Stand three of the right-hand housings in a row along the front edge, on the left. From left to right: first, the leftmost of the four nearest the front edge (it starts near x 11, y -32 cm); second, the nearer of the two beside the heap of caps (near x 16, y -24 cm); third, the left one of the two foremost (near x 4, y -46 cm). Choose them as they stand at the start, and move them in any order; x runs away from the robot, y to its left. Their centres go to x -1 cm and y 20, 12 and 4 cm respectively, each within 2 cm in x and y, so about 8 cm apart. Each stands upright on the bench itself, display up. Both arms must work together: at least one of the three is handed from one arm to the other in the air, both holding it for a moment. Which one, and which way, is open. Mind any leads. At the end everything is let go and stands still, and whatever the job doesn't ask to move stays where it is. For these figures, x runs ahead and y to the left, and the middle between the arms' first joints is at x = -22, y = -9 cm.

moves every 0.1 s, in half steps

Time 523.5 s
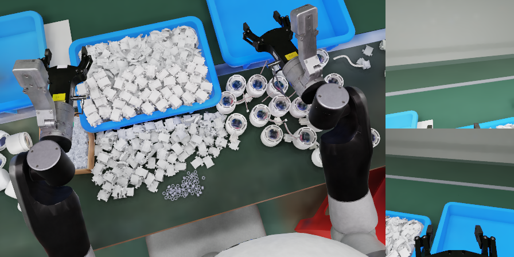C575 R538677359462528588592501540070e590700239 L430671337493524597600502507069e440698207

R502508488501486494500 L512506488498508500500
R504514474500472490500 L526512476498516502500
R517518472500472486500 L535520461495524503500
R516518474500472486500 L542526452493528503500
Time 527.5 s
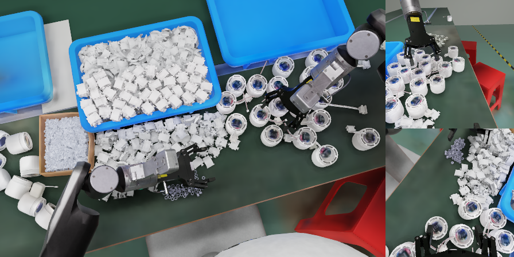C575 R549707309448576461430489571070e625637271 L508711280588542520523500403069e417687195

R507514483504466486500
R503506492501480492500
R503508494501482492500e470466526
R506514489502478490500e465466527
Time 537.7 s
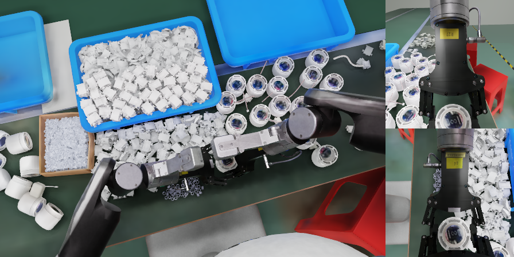C575 R518707283445582487477500597052e626624269 L520714282588542521523500403069e424692200

hold
hold
hold
L500502500500500500460
L500500500500500500460
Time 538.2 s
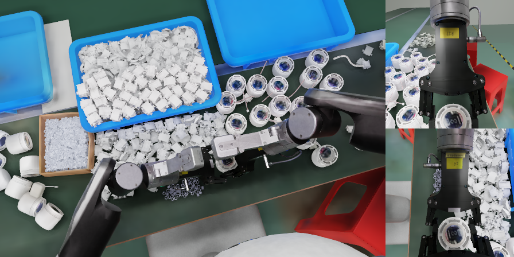C575 R518707283445582487477500597052e626624269 L520714282588542520523500403055e424692200

L500500500500502500460
L500500500500502500460
L500500500500500500460
L500500498500500500460
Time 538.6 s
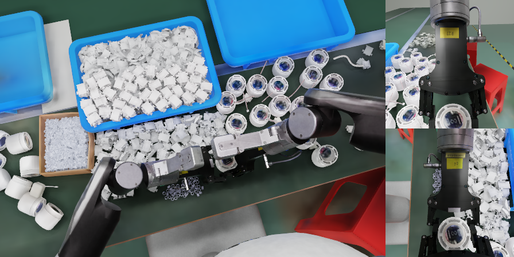C575 R518707283445582487477500597052e626624269 L520714282588543520522500403052e424692200

hold
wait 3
R500500498500500500518
R500500498500502500518
R500500500500502500515
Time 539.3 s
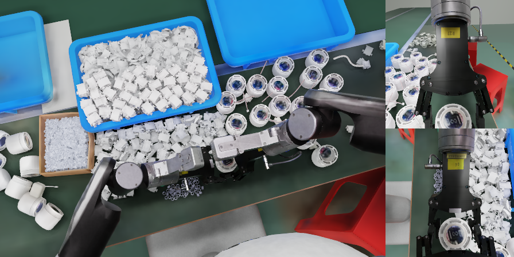C575 R518707283445582487477500597066e626624269 L520714282588543520522500403052e424692200

hold
hold
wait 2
R511486506 L482500497
R522474512500498500500 L465500492
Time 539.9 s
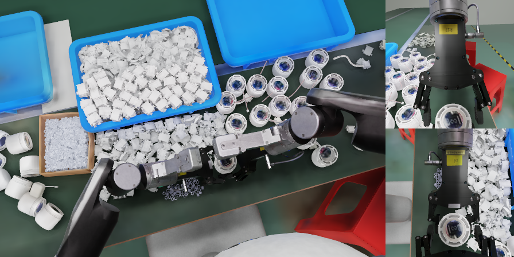C575 R520705283445582486477501597068e626624269 L518714281588542520522500402052e422691199

R521482524504488499500 L443504487
R515496531509480495500 L434506481500496500490
R512504528507478493500 L432508481
R508510528505478493500 L435508477500492500490
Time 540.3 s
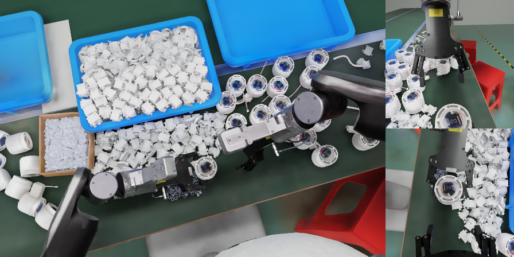C575 R523704288450585482464498593068e625622270 L505715277588542522524501403052e416686191

R507516530507476493500 L433508473500488500490
R507518530507476493500 L432510469498488502490
R503510517503486494500 L458508481498492502490
R504512515503486494500 L458508481500492500490
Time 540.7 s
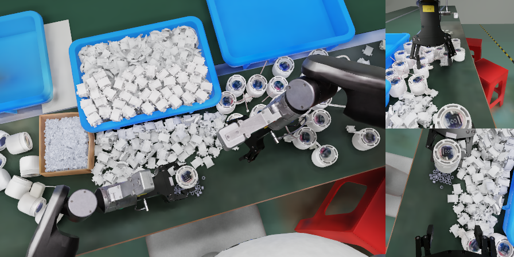C575 R524707293456587479452497588068e620620274 L494716272586542527530500405052e411679181

R507516521505480495500 L445504475500490498490
R508518528505478493500 L432512469498486502490
R503512517503486494500 L461510480500492502490
R503512517503486494500 L461510478500492502490
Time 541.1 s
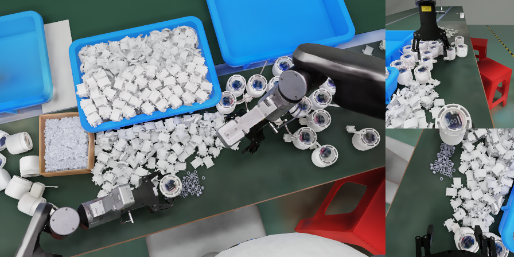C575 R525709298462589476441496581068e615619278 L485717267585542533536501407052e407671172

R509516522505478493500e477508519 L445506475500488500490
R508520528505476493500e470508522 L432512467498488502490
R502512514503486496500 L459510479498494502490
R503512517505486495500 L459512479498492502490
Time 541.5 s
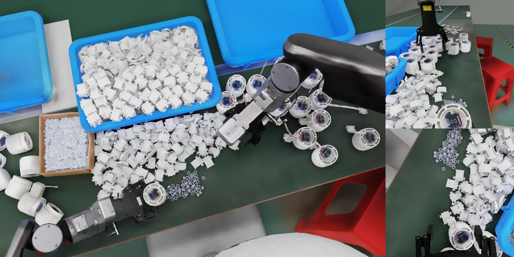C575 R527712302469592475431496572068e610620282 L475718262582542538542501409052e405663165

R509516522505480493500 L444508473500488500490
R508518528505476493500 L431514465498486502490
R503512517503486496500 L457512479498492502490
R504512515503486494500 L459512479498492500490
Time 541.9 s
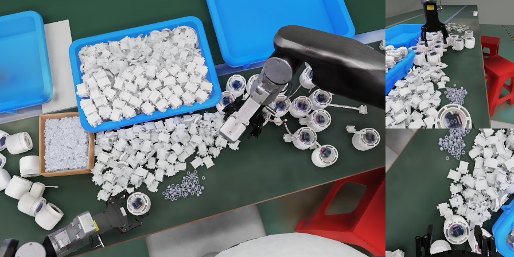C575 R528714306475593474423497564068e606620284 L466720258580542543547501412052e404656159

R509516522505480493500 L443508475500488500490
R508518528505476493500 L432514467498486502490
R506512515503486494500e470488511 L459508479498492500490
R504512515503488494500e470486509 L456510481498490500490
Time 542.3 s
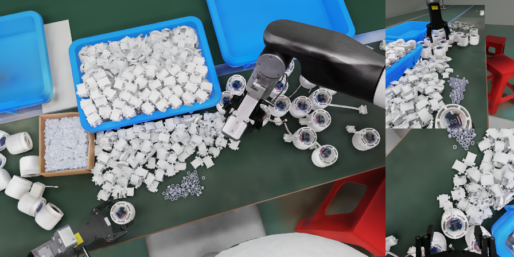C575 R529717310482595474415499552068e599620287 L455721252577542549553501415052e407652153

R506510523505480495500 L441510476500488500490
R508514528505478493500 L432516469498486500490
R506512513503488494500 L439526474498488500490
R502506502 L448534482500492502490
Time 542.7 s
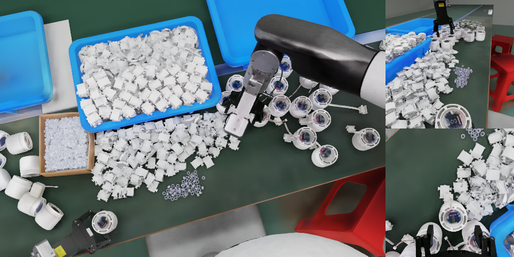C575 R530719314488596475410500543068e594619289 L443725246573542554559500419052e410651149

L459532487
L469524491500496500490
L475518494
L480518497
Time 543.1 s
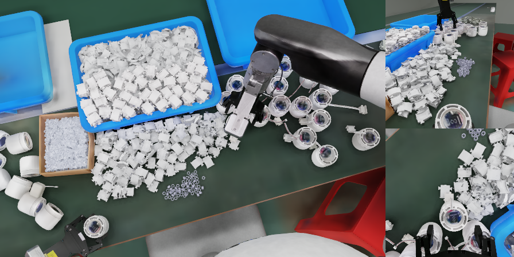C575 R530719314489596475410500543068e594619289 L438730244572542555560500420052e410653150

L486516500
L488514500
L490512500
L490512500
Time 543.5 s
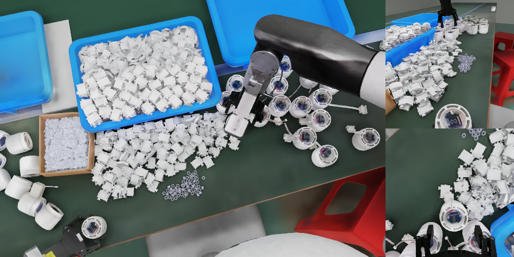C575 R530719314489596475410500543068e594619289 L436732244572542555561500420052e410655151

L490512500
L490512500
L494506501
L498502502
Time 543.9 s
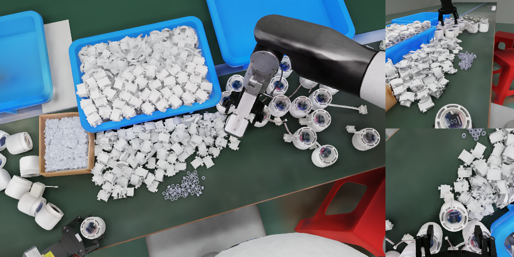C575 R530719314489596475410500543068e594619289 L435734243572542555561500420052e410656152

hold
hold
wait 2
R497518493 L498500502500498500518
R492536489 L498500502500498500518
